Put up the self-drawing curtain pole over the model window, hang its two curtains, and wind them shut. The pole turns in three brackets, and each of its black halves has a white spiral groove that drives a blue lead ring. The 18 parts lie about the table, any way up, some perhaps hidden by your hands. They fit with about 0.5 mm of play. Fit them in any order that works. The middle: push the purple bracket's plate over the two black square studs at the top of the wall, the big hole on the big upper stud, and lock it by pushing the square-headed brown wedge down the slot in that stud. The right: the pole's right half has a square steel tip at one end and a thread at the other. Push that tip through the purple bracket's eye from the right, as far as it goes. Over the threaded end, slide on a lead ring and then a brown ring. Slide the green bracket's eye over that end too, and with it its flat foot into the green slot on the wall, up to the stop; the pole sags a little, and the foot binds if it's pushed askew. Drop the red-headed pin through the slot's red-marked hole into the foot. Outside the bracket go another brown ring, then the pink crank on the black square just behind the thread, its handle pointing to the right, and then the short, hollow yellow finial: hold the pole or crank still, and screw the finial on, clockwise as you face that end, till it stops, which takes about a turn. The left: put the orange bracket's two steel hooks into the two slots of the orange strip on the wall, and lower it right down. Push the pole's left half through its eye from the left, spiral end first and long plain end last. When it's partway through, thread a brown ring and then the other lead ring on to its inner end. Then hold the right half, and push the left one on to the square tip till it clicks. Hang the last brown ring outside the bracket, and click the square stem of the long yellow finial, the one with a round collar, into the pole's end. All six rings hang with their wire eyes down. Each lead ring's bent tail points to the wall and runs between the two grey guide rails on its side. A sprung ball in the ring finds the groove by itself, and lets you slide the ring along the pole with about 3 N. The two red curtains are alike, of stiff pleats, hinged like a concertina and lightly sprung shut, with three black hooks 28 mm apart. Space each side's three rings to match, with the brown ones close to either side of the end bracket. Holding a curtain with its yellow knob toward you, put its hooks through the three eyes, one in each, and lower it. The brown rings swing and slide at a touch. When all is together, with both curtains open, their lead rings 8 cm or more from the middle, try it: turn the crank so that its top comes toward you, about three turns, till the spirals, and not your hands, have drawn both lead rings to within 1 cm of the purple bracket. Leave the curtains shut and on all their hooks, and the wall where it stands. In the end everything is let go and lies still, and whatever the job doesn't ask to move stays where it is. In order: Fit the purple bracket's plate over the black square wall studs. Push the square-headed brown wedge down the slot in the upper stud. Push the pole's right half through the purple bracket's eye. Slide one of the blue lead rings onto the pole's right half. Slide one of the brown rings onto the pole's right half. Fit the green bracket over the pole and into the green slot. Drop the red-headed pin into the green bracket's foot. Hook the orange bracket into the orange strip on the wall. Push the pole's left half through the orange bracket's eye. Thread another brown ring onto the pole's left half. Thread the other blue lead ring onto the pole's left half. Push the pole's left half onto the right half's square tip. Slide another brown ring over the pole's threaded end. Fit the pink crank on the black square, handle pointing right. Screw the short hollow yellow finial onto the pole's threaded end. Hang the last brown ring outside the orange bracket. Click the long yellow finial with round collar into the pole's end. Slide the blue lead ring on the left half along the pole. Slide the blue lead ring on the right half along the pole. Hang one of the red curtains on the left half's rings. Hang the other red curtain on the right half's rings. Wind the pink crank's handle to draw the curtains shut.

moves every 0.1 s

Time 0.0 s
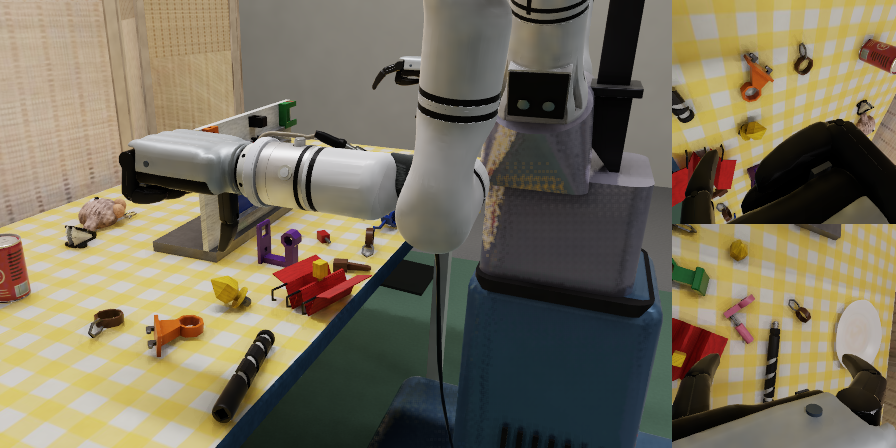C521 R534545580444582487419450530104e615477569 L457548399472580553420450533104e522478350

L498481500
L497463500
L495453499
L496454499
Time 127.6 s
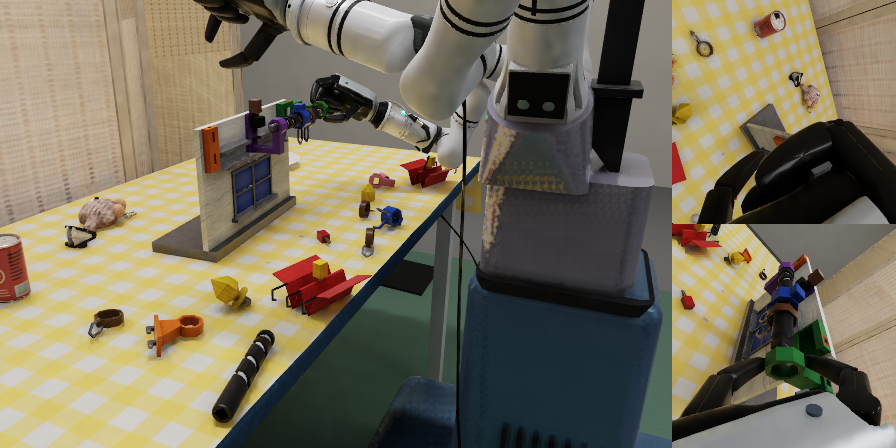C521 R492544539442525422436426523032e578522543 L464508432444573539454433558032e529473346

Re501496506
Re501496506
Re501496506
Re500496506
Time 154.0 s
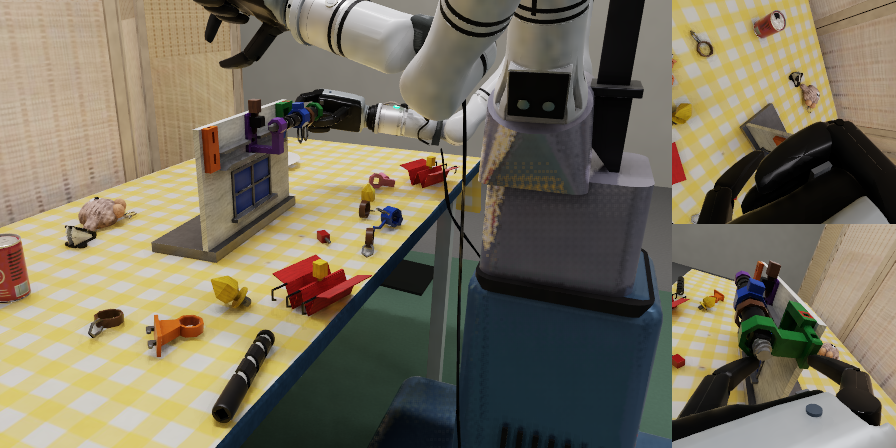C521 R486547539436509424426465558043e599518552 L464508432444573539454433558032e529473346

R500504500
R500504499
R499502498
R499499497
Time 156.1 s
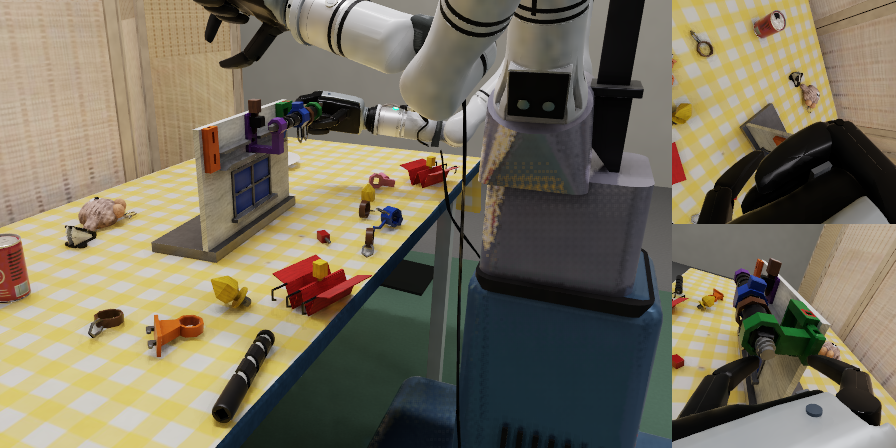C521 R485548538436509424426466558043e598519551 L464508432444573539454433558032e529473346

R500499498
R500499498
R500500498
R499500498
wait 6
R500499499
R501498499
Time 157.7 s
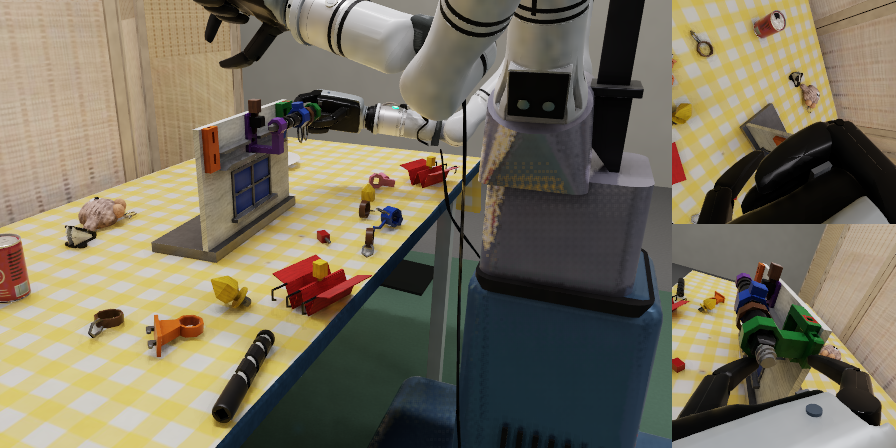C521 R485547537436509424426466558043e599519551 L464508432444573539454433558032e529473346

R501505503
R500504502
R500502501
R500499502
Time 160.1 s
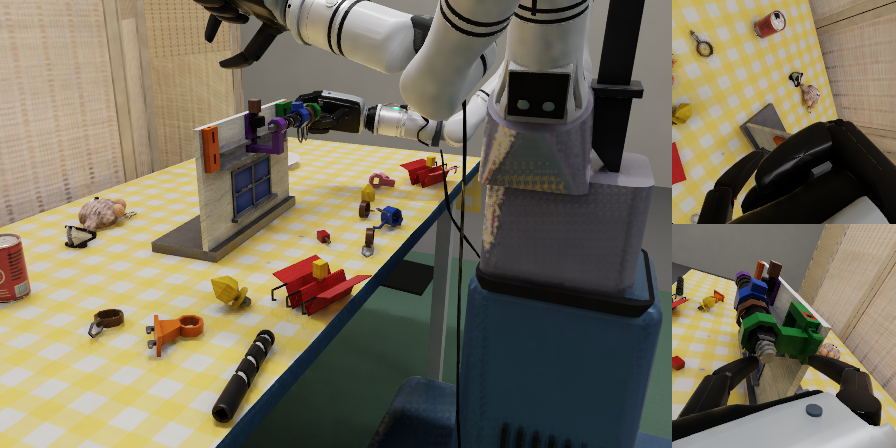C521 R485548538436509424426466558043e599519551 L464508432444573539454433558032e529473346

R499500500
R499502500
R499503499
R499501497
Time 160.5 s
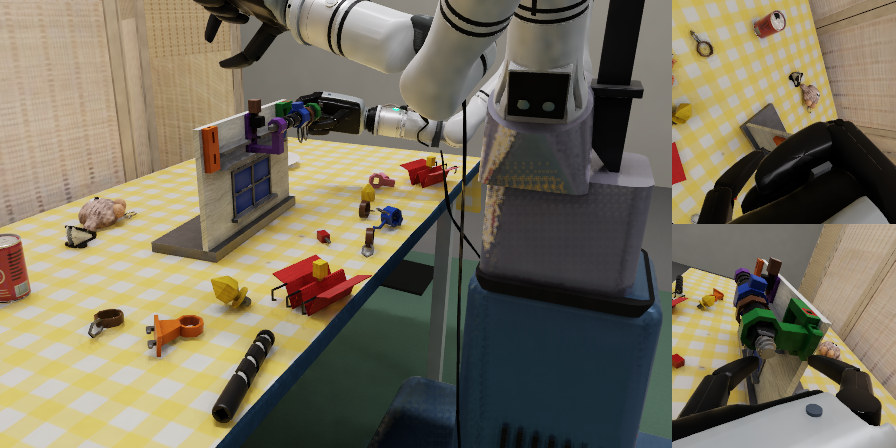C521 R485549538436509424426466558043e598519551 L464508432444573539454433558032e529473346

R499499496
R498498495
R498498496
R499499498
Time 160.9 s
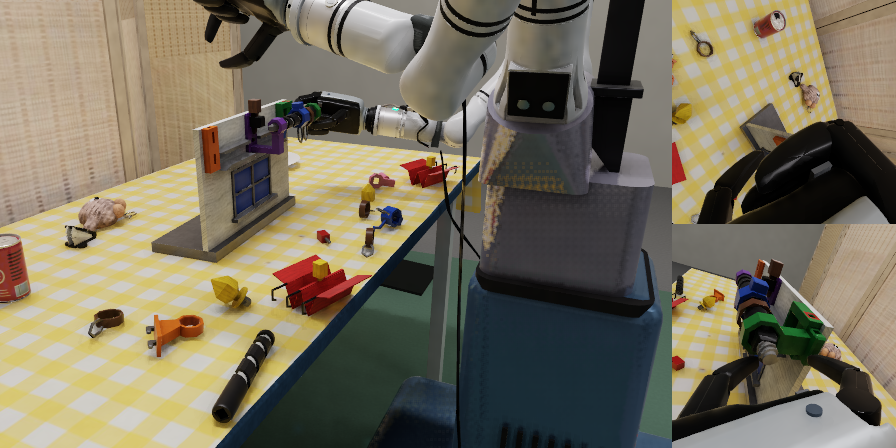C521 R485548537436509424426465558043e598519551 L464508432444573539454433558032e529473346

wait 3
R499499500
R500498500
R500498500
R500498501
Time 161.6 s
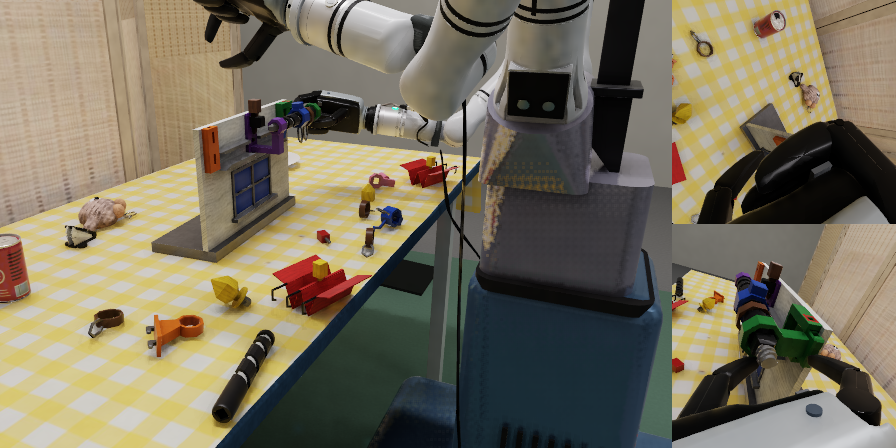C521 R485548537436509424426466558043e599519551 L464508432444573539454433558032e529473346

R500500501
R500502501
R500504501
R500504499
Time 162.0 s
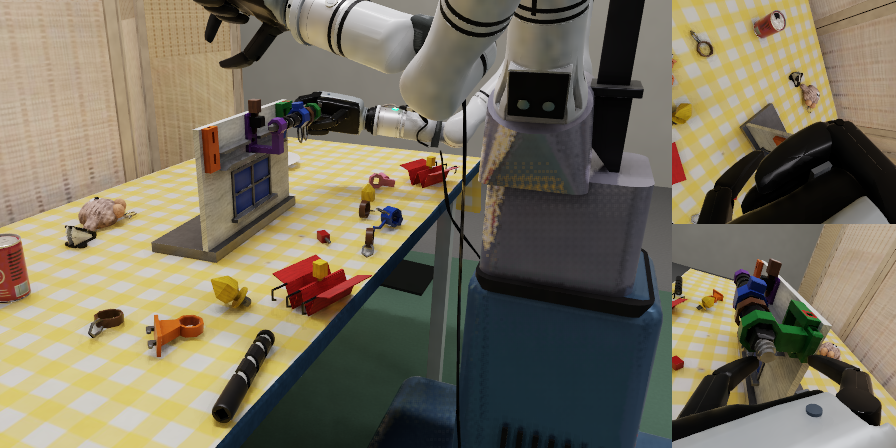C521 R485549538436509424426466558043e598519551 L464508432444573539454433558032e529473346

R500501498
R499499498
R499498499
R499498500
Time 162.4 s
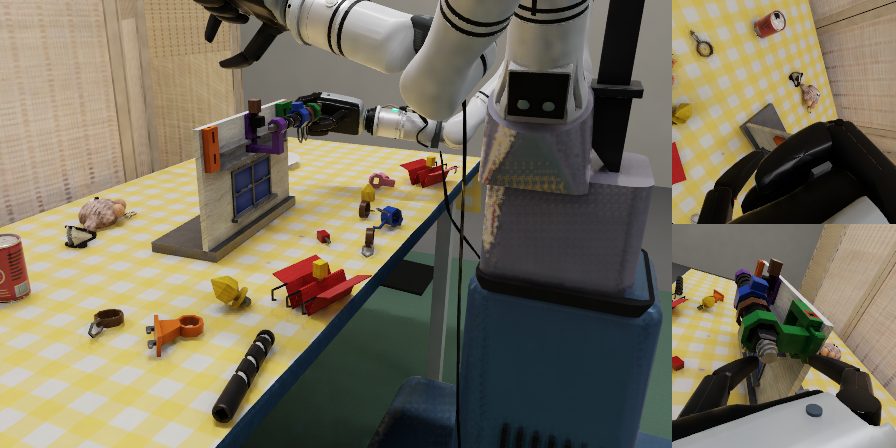C521 R485548537436509424426466558043e598519551 L464508432444573539454433558032e529473346

R500498500
hold
hold
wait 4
R501500503
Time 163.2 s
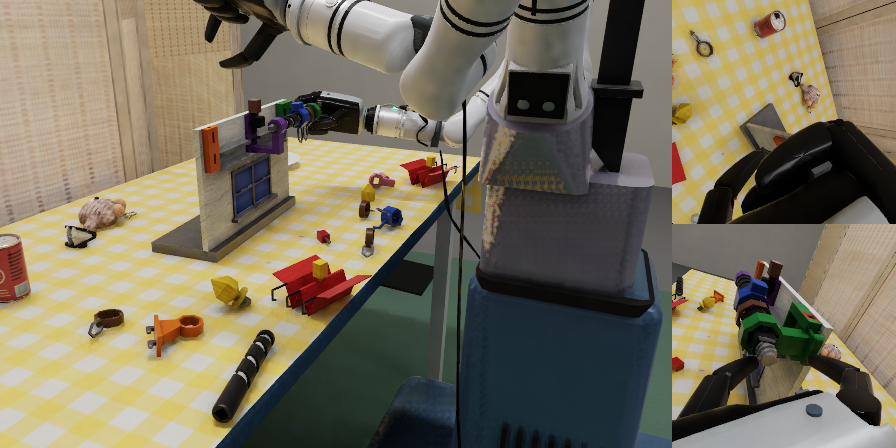C521 R485548537436509424426466558043e598519551 L464508432444573539454433558032e529473346

R502500505
R504500509
R506500511
R505501508
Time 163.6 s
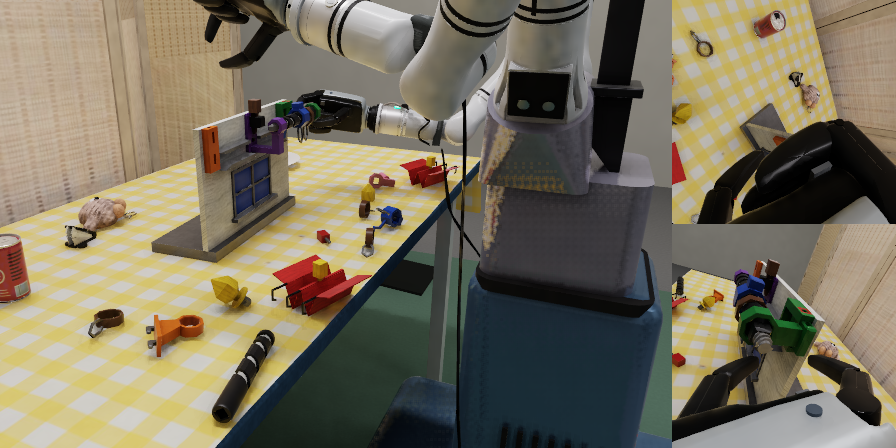C521 R486548541436509424426466558043e599518552 L464508432444573539454433558032e529473346

R504501506
R504500505
R504500506
R504500506
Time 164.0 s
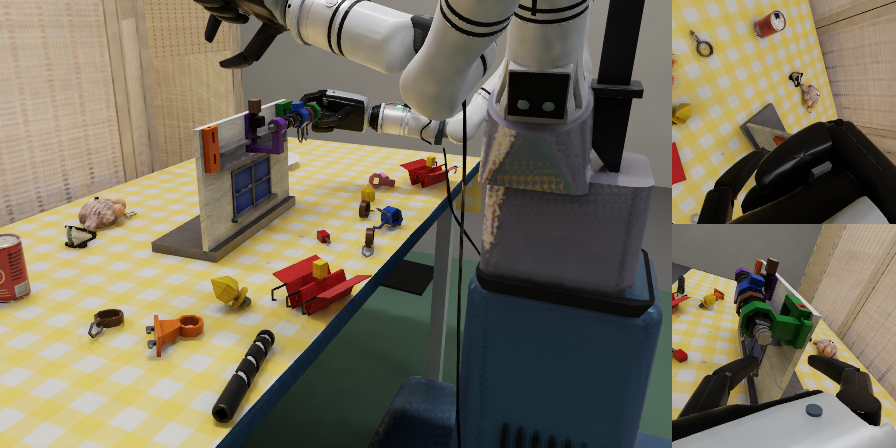C521 R488548543436509424426466558043e600517553 L464508432444573539454433558032e529473346

R504500506
R504500505
R502501502
hold
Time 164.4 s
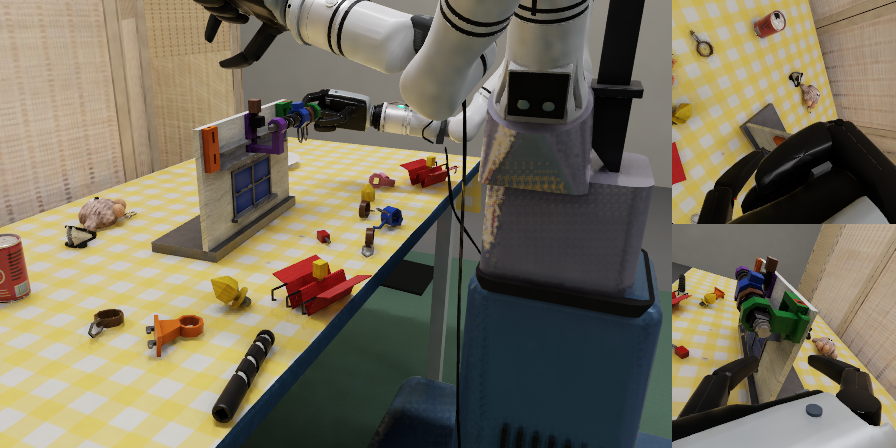C521 R489548545436509424426466558043e600516554 L464508432444573539454433558032e529473346

hold
R500499498
R500499498
R500499498
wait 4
R501497501507500504500
R502493503514500508500
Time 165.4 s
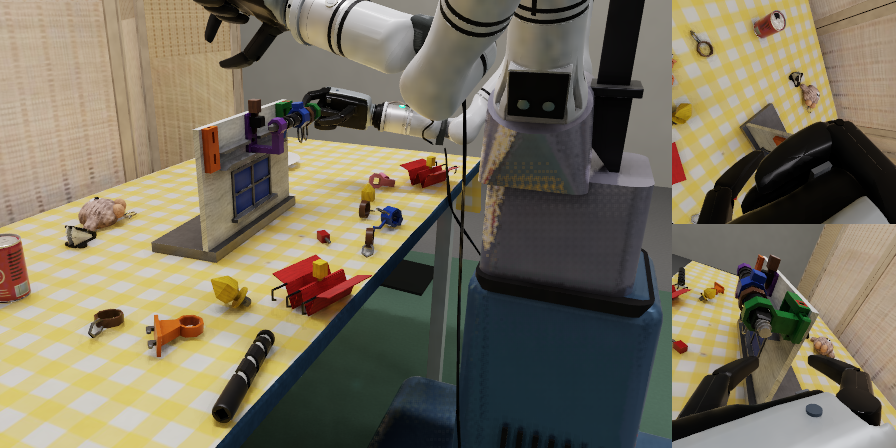C521 R489547546435512425428459556044e599517553 L464508432444573539454433558032e529473346

R502491502517500510500
R501490501517499510500
R501489501517500510500
R501489501517500510500
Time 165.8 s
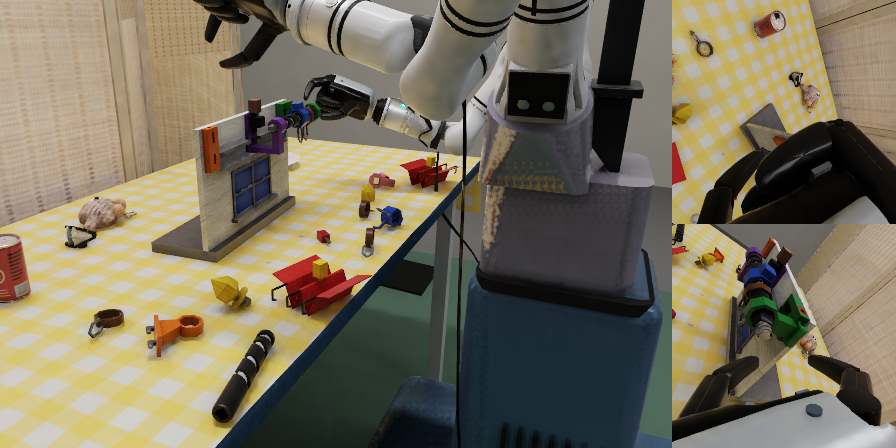C521 R490543546433522429435437542044e594519551 L464508432444573539454433558032e529473346

R502489500517500509500
R502488500517501509500
R501488499517501509500
R501488498518502508500
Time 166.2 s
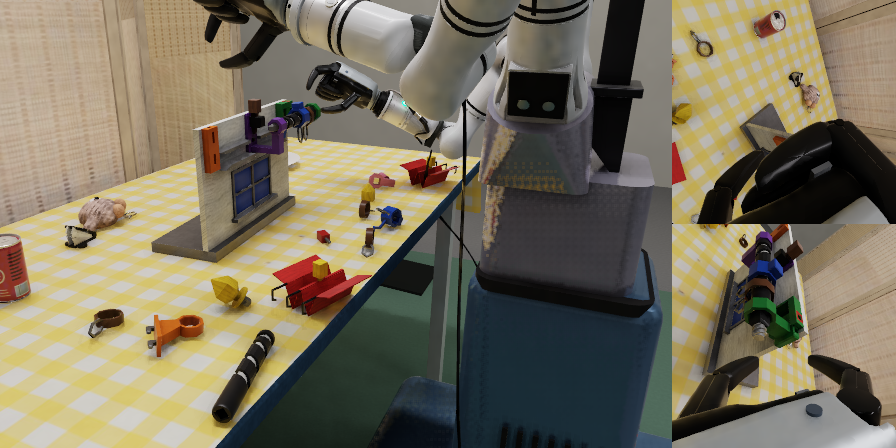C521 R491539546429531437444421524044e590519550 L464508432444573539454433558032e529473346

R501488498517502507500
R501488499517502507500
R500489499518502507500
R500489498518502507500
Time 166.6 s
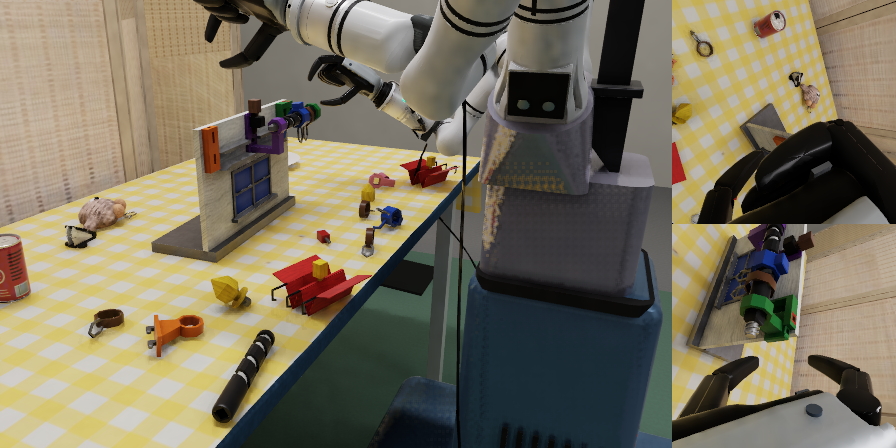C521 R491535546423539449453412503044e588519551 L464508432444573539454433558032e529473346

R500489498518503507500
R499490498517503506500
R498491498517503506500
R498491499518503506500
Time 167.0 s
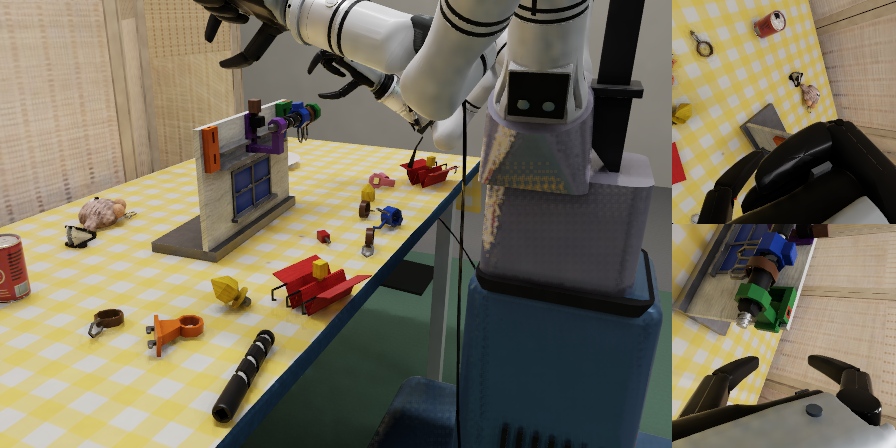C521 R490532545417544465460410481044e587517552 L464508432444573539454433558032e529473346

R498493500518504505500
R497494501517504505500
R495501506517503504500e489501496
R493505512518503504500
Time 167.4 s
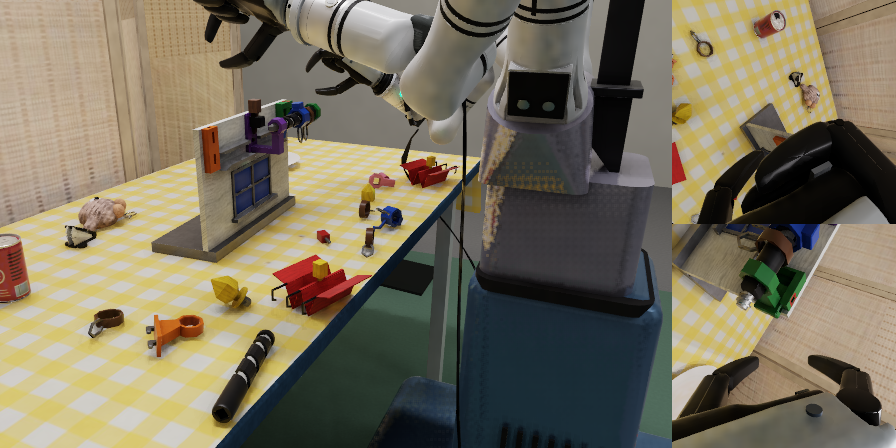C521 R489531547413546482464416460044e585515554 L464508432444573539454433558032e529473346

R495511519508503496500
R499516523498503489500
R502514520490503488500
R502509510485501489500
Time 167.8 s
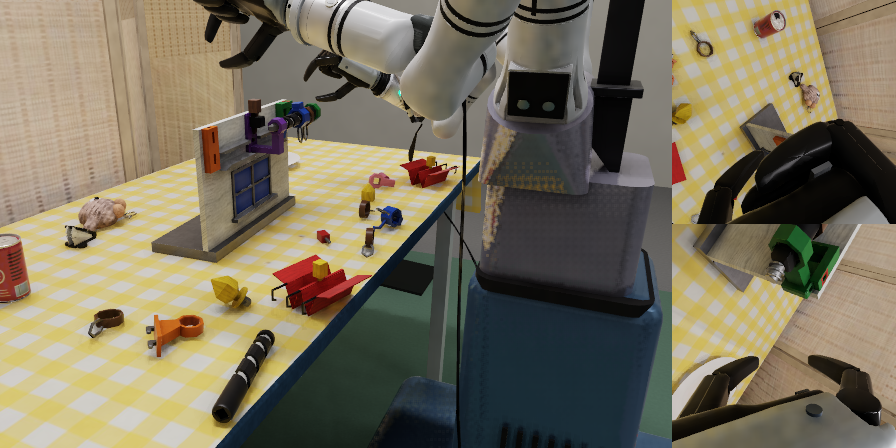C521 R489536554419556481453419466044e587514555 L464508432444573539454433558032e529473346

R502507505482500491500
R502507506482500493500
R503507504482499494500
R503507503482499494500
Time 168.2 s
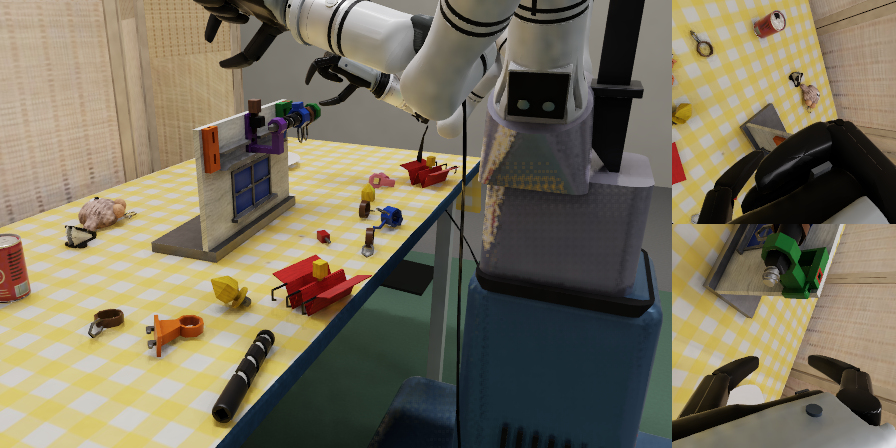C521 R490538556425556464445418487044e590513556 L464508432444573539454433558032e529473346

R502507502482499494500
R502506501481499495500
R502506500481499495500e507506495
R502506499481499495500
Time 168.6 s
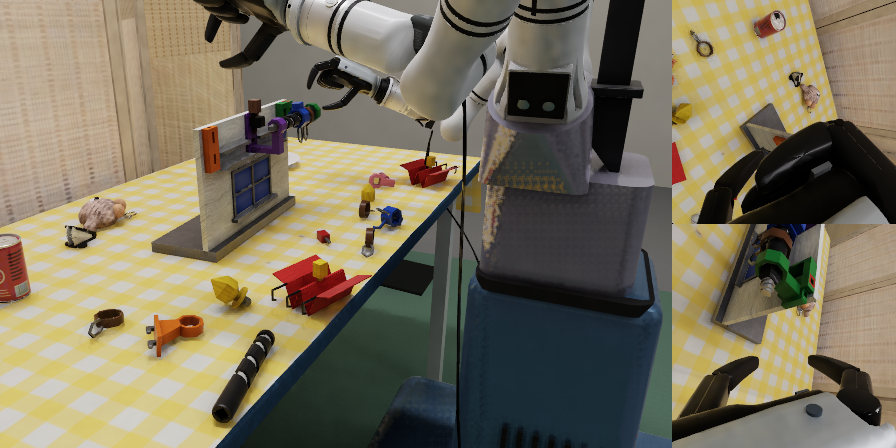C521 R491540556431549447438422508044e593515555 L464508432444573539454433558032e529473346

R501505499482499496500
R500505498481499496500
R500506496481499496500
R500506495481499496500
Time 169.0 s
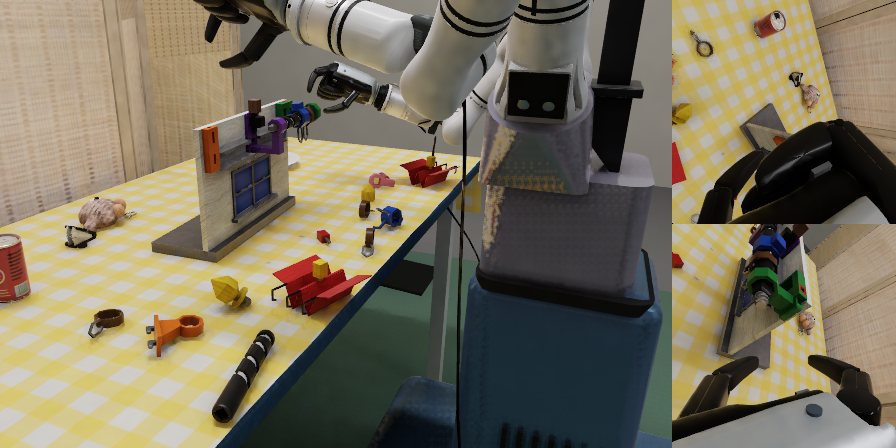C521 R491542555434536434434430527044e594516554 L464508432444573539454433558032e529473346

R500506493481499496500
R499506492481500496500
R498506490480500497500
R498505489480499497500
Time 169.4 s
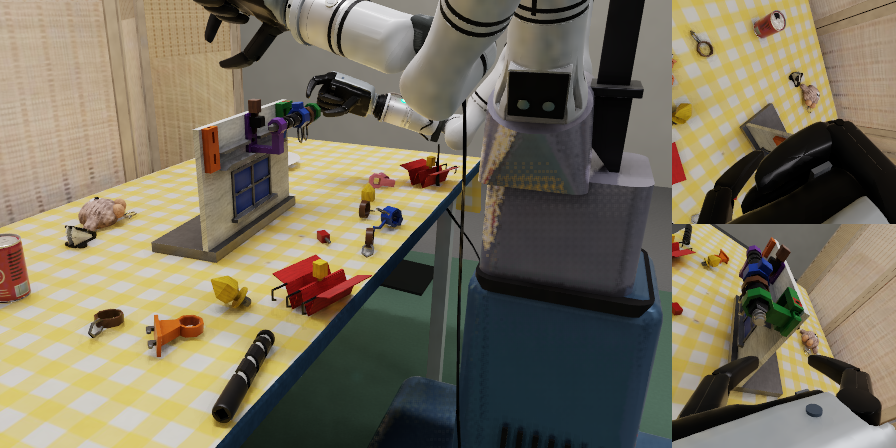C521 R491543551436519425431443544044e597518552 L464508432444573539454433558032e529473346

R497506487480500497500
R497506486480500498500e507511487
R497507483481500498500
R496505486485501498500
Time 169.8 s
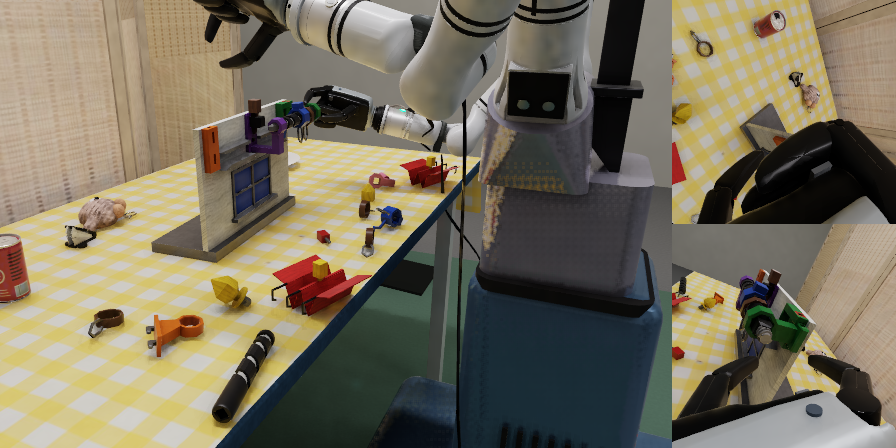C521 R490546545437501422429459557044e599521548 L464508432444573539454433558032e529473346

R496503489487501499500
R498502495493501500500
R499503495494500499500
R499503494493500499500
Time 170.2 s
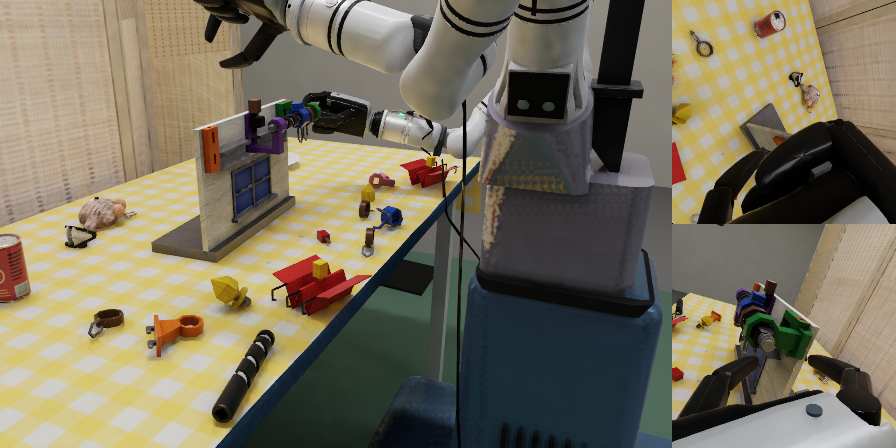C521 R489546542437493423429466562044e599523546 L464508432444573539454433558032e529473346

R498503492492500499500
R498503493492501499500
R498503493492501499500
R499502494494500500500e496500501
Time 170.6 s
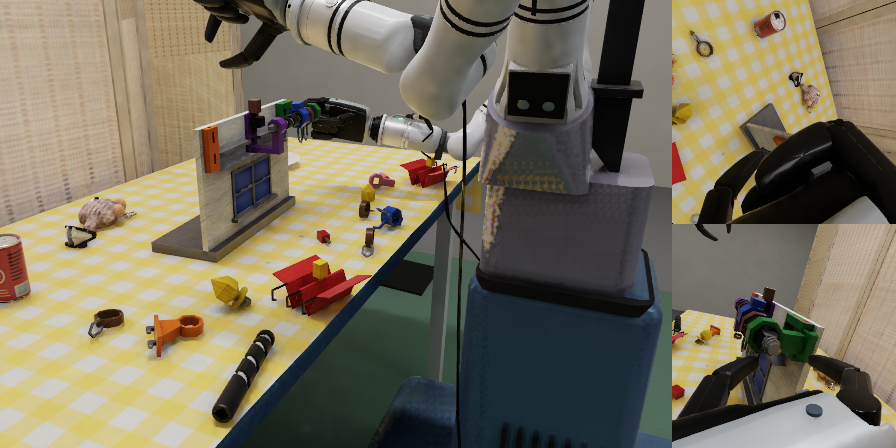C521 R488547539436485425429473565044e600524544 L464508432444573539454433558032e529473346

R499501497497500500500e495498503
hold
hold
hold
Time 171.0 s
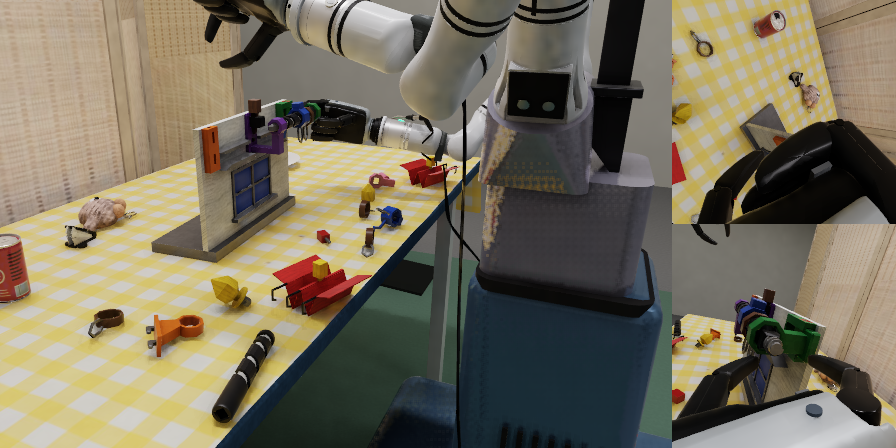C521 R488548539436484425429474566044e599524544 L464508432444573539454433558032e529473346

hold
R499500496
R498500492
R498500489
R498500491498500501500
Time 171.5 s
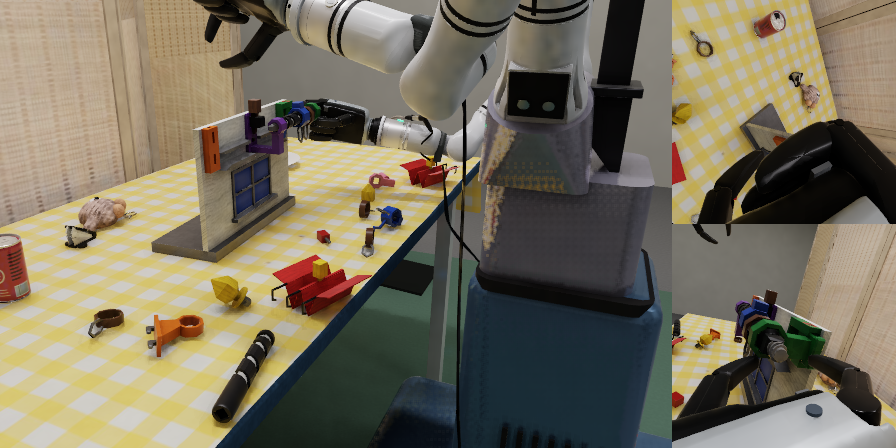C521 R487547536436484425429474566044e599524544 L464508432444573539454433558032e529473346

R498501493
R499500494
R499500494e496498503
R499500494e495498503
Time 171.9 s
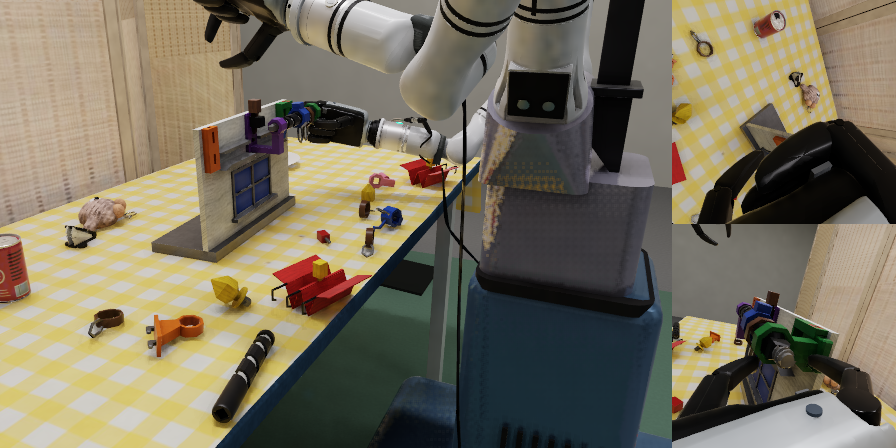C521 R487547534436483425429474566044e597525543 L464508432444573539454433558032e529473346

R498499495
R498499497
R498500496
R499500497
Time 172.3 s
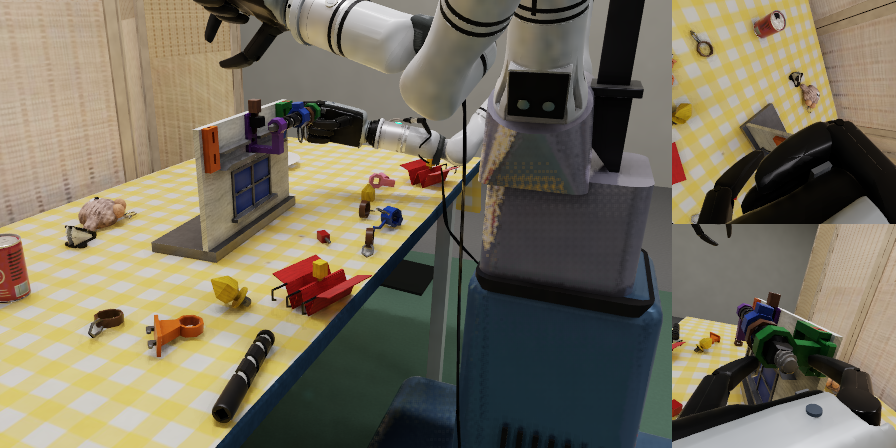C521 R486547533436483425429474566044e597525543 L464508432444573539454433558032e529473346

R500500498
hold
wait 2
R499501497
R498501494
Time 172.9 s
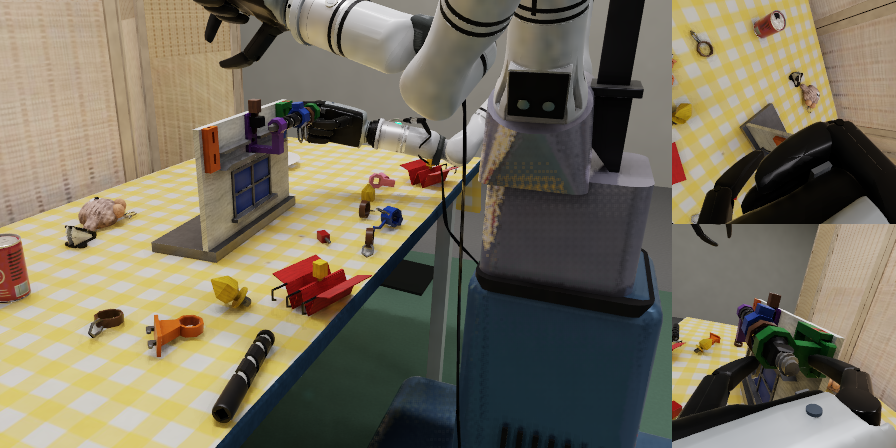C521 R486547532436483425430474566044e596525543 L464508432444573539454433558032e529473346

R497501493
R497500493
R497500492
R497500492e494499502
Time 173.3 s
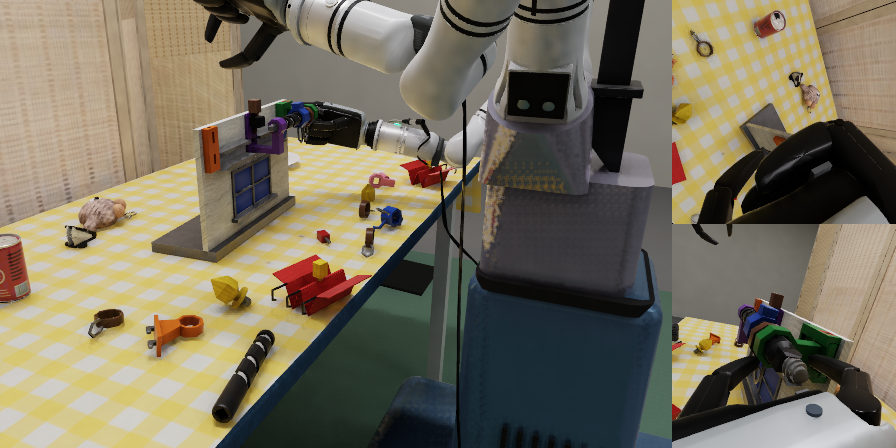C521 R485547530436483425430474566044e596526542 L464508432444573539454433558032e529473346

R498500495e494498503
R499499497
R500500498
R500500498
R500500498
R500500498
R499499498
R499499498
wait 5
R499500497
R499500496
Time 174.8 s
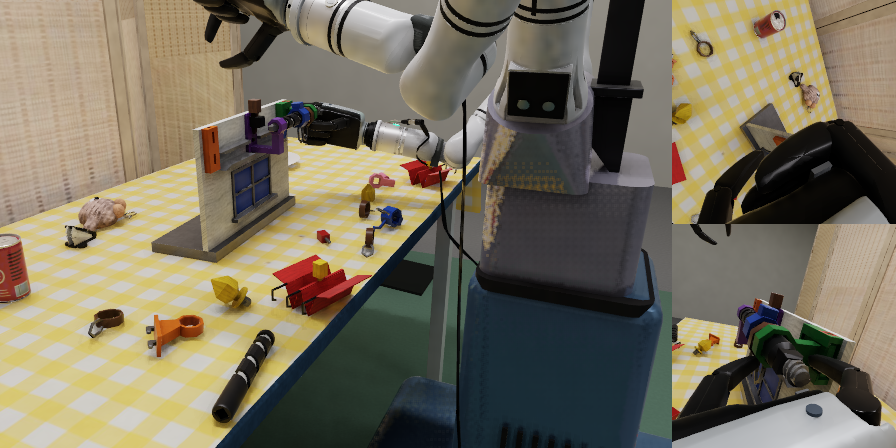C521 R485547529436483425430474566044e595525542 L464508432444573539454433558033e529473346

R499500496
R499500496
R499500496
R499500496
R499500496
R499500496
R500500496
R500500496
R499500496
R499500496
R500500496
R500500496
R499500496
R500500499
R502500502
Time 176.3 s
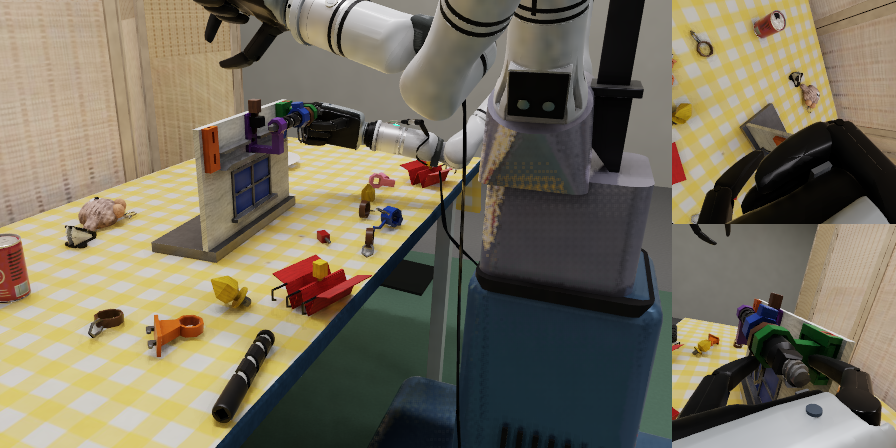C521 R485547529436483425430474566044e595525542 L464508432444573539454433558033e529473346

R504500506
R506500510
R505501511
R504501512
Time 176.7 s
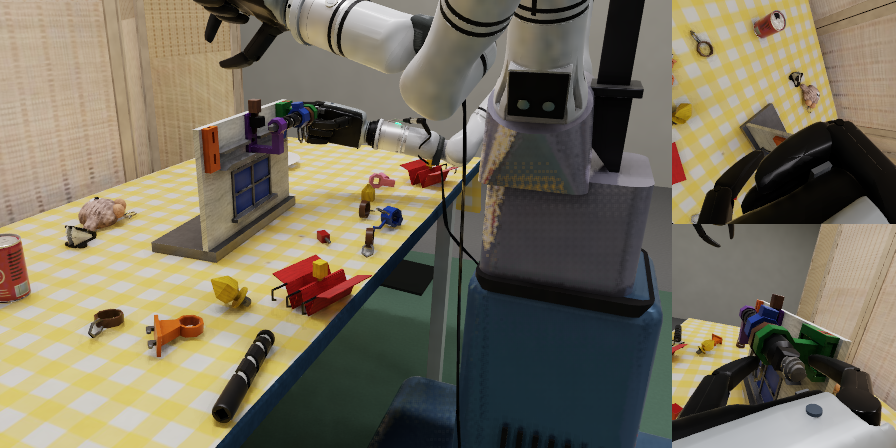C521 R486547531437483424429474565044e595524544 L464508432444573539454433558033e529473346

R505501511e499495507
R505501512e499494508
R504500511
R504500511
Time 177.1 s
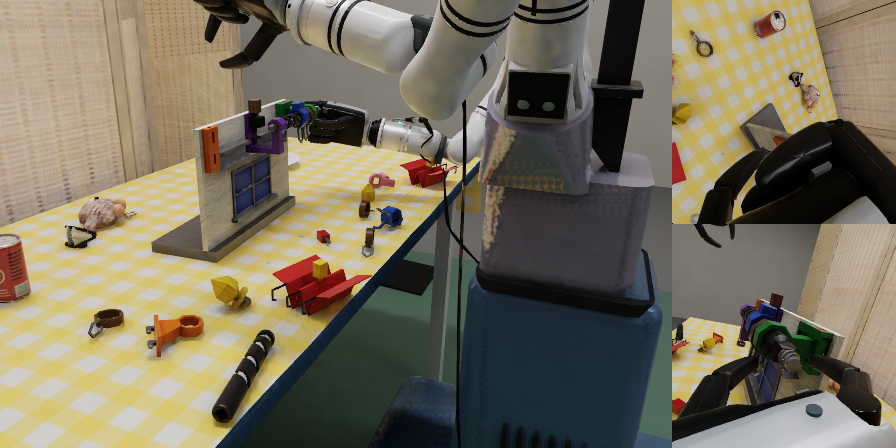C521 R487547533437483424429474565044e595523546 L464508432444573539454433558033e529473346

R505500512
R504501509
R502501506
R502501505
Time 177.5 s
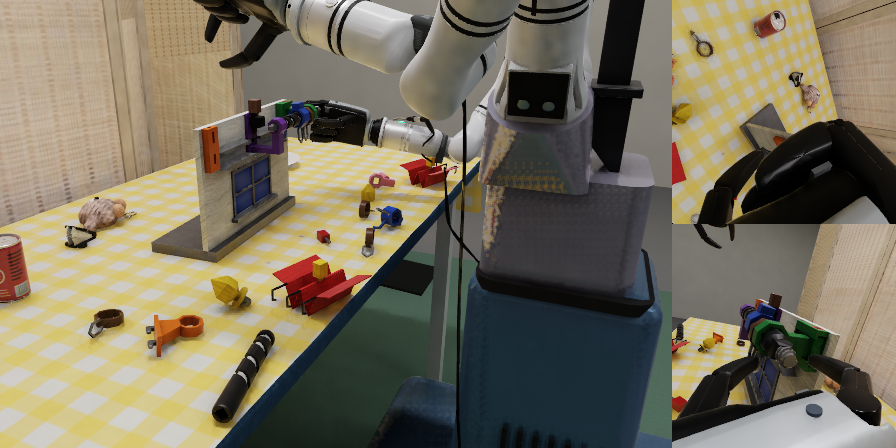C521 R488547535437483424429474565044e595522547 L464508432444573539454433558033e529473346

R502501505
R501501505
R501501505
R501500505
R501500504
R501500504
R501500504
R501500504
R501500504
R501500504
R501500503
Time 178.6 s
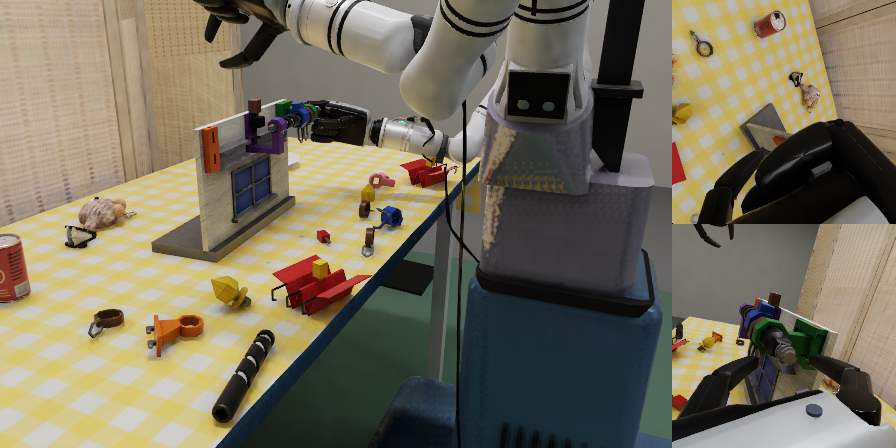C521 R488547535437483425429474566044e595522547 L464508432444573539454433558033e529473346

R500500502
hold
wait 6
R508496511
R515493521
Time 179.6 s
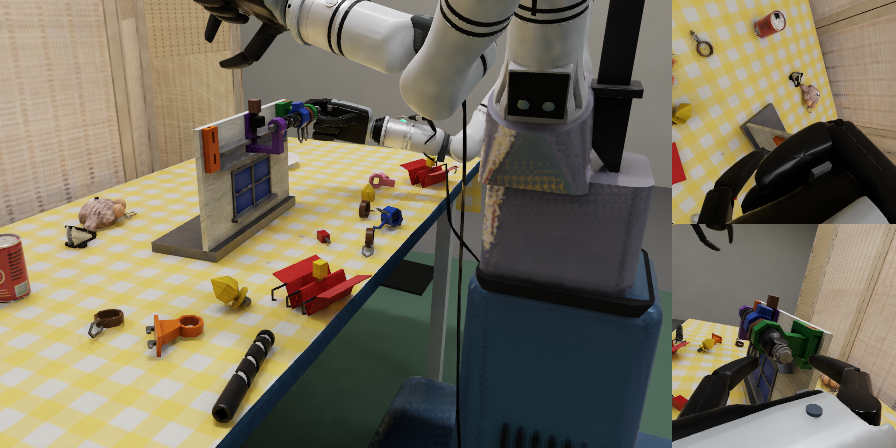C521 R490546539436482425429475566044e597521548 L464508432444573539454433558033e529473346

R520492528501499500500
R522492526501497500500
R515495516502498500500
R516496515502496500500
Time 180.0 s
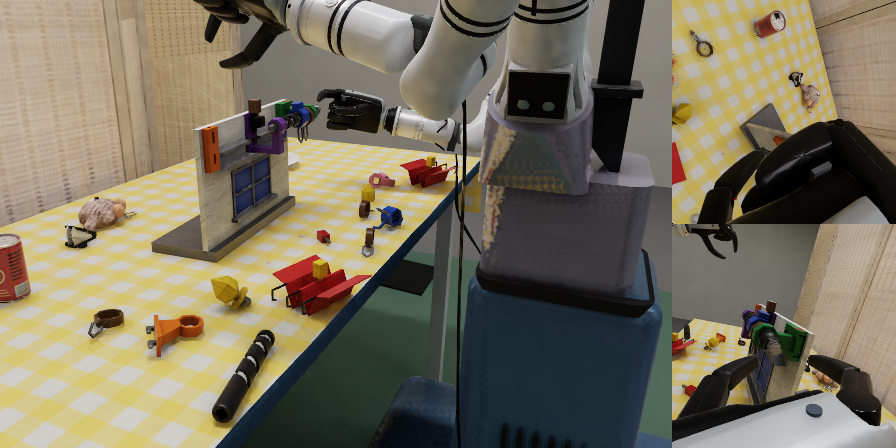C521 R498543548439481423428474564044e601516554 L464508432444573539454433558033e529473346

R522493519501492501500
R521493522503494501500
R520493519503493501500
R521493518502492500500
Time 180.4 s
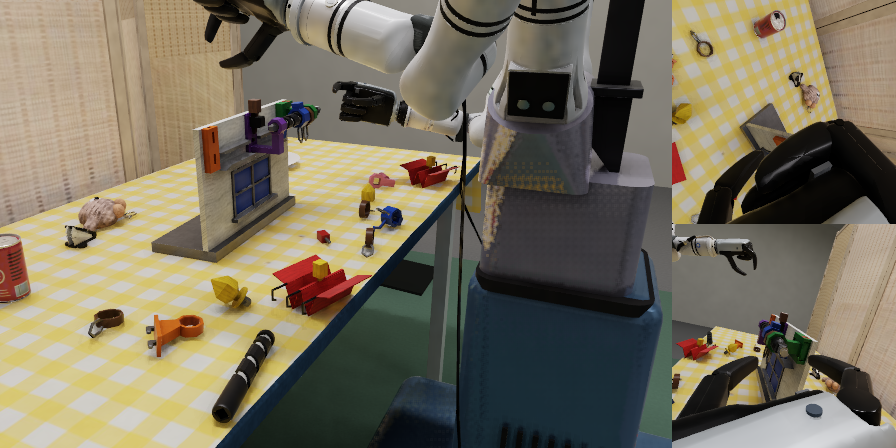C521 R506539557447480417422473556044e601512558 L464508432444573539454433558033e529473346

R520493519503494500500e502495504
R512496510502496500500e502500500
R510498509502497501500
R511497509501497501500
